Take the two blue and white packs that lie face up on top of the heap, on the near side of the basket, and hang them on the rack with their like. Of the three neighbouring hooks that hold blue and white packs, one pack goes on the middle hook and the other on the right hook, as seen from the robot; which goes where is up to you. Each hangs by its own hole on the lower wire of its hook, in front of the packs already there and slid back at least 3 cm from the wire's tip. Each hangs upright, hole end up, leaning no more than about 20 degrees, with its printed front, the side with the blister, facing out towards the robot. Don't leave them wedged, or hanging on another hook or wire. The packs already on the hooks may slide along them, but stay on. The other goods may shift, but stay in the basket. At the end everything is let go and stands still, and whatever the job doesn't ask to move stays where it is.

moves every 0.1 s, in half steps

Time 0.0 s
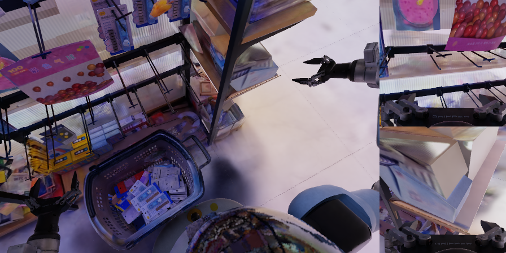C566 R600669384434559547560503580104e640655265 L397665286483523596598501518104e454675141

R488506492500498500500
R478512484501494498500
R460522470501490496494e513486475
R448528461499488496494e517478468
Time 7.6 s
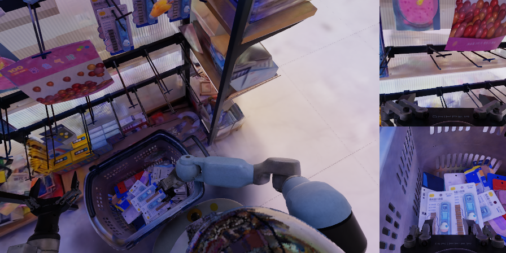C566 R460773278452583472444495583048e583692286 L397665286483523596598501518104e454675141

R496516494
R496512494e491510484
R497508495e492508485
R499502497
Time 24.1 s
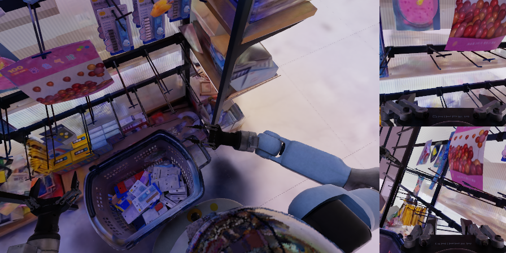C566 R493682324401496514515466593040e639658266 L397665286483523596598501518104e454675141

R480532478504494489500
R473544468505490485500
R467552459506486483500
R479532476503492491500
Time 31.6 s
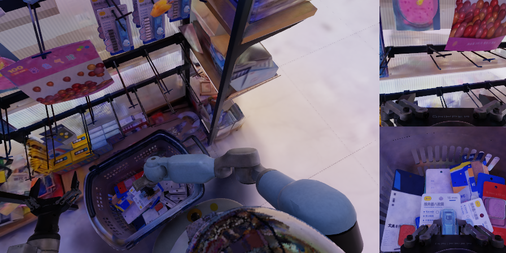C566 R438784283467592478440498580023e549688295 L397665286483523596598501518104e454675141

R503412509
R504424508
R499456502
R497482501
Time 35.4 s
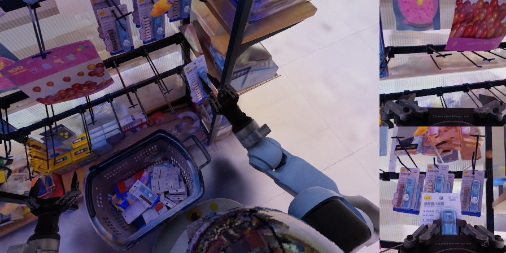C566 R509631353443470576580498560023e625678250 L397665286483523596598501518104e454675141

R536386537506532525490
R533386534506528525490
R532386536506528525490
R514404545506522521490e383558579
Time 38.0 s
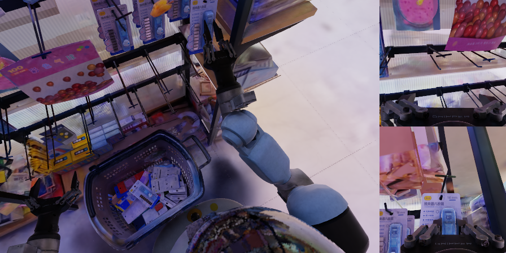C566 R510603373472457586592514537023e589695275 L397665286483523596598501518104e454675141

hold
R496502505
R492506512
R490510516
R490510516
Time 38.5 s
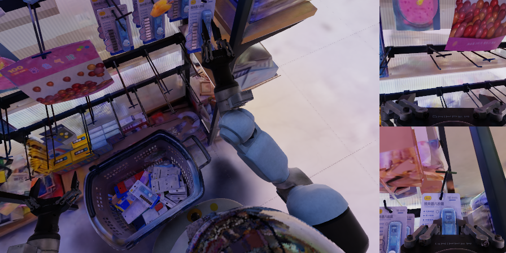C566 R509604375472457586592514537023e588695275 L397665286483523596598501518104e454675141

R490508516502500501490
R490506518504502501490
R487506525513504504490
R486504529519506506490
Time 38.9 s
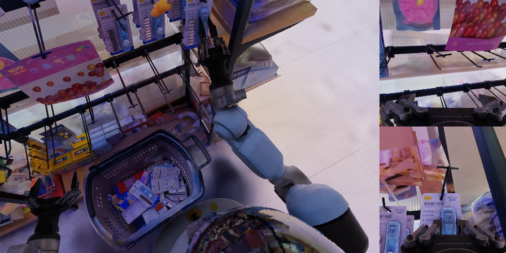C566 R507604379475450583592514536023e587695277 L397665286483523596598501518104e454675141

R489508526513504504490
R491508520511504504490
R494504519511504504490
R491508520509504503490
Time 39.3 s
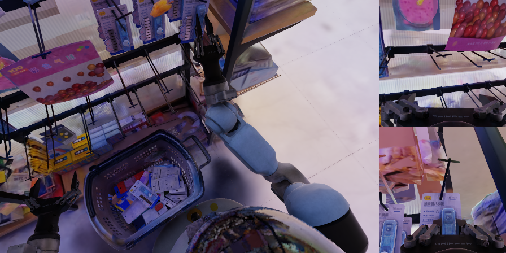C566 R505605383479442579593514535023e584695279 L397665286483523596598501518104e454675141

R494504517509504503490
R493504515508502503490
R495504515508502503490
R493502515508504503490
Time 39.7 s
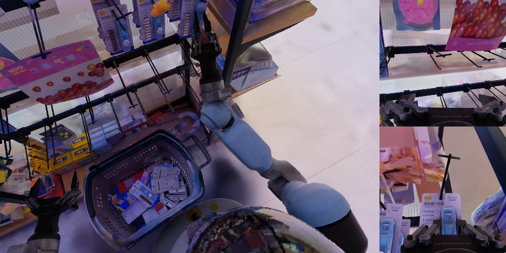C566 R504605385482436575593514534023e581695281 L397665286483523596598501518104e454675141

R494504511504502501518
R499502504502500501518
R502500501500500500515
R501502503500500500505
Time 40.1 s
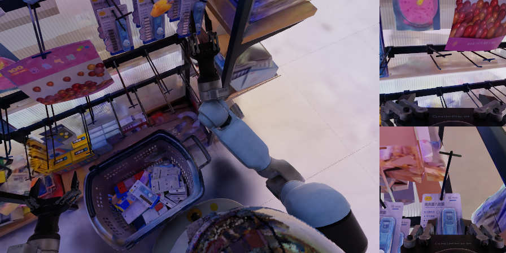C566 R503606386483435574593514534039e580695281 L397665286483523596598501518104e454675141

hold
hold
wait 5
R504504482
R506508464
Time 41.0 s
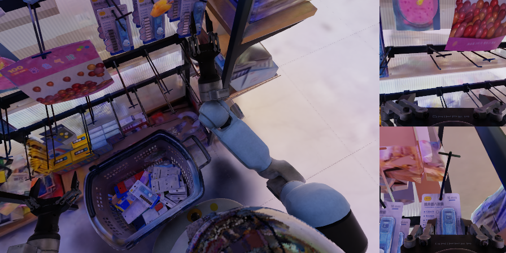C566 R504606385483435574593514534040e581695280 L397665286483523596598501518104e454675141

R509514442
R508516433
R505514442
R504510451
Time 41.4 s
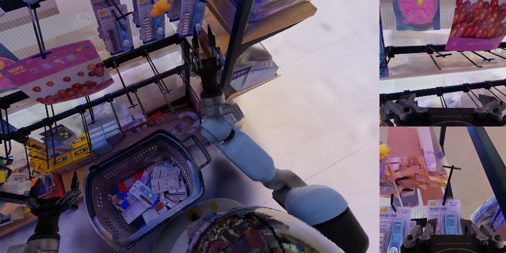C566 R506609374483435574593514534040e585697272 L397665286483523596598501518104e454675141

R506510458
R504508461
R504506468
R503504473e518496489
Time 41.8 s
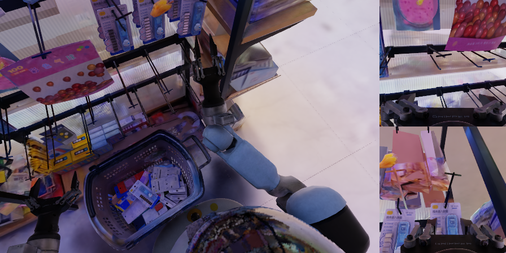C566 R507611367483435574593514534040e588697267 L397665286483523596598501518104e454675141

R501502484e515496499
R501502485
R501502484
R502504482
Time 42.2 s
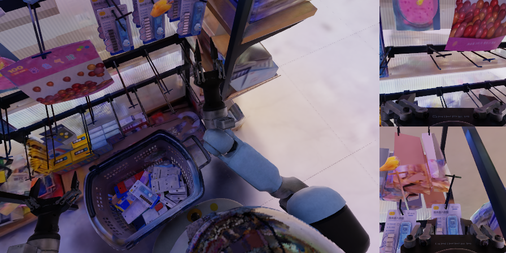C566 R507611365483435574593514534040e590697266 L397665286483523596598501518104e454675141

R502504482
R501504484
R501500490
R500498494
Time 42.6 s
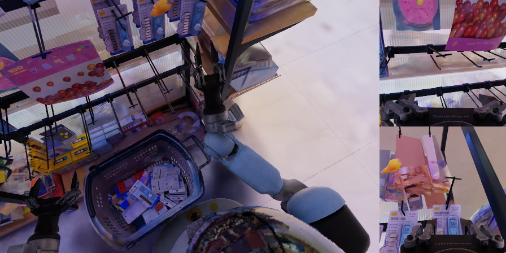C566 R507612363483435574593514534040e591697265 L397665286483523596598501518104e454675141

hold
hold
hold
hold
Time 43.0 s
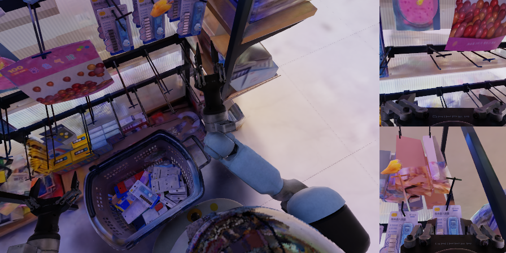C566 R507612362483435574593514534040e591697265 L397665286483523596598501518104e454675141

hold
hold
hold
hold
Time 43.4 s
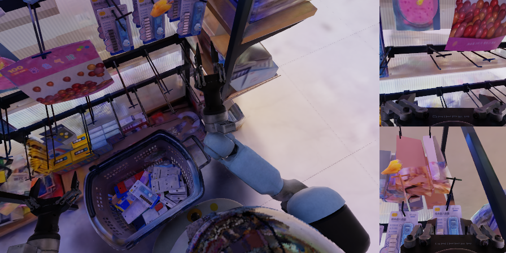C566 R507612362483435574593514534040e591697264 L397665286483523596598501518104e454675141

hold
hold
hold
hold
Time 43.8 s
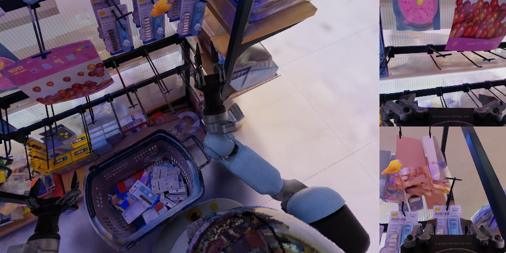C566 R507612362483435574593514534040e591697264 L397665286483523596598501518104e454675141

done
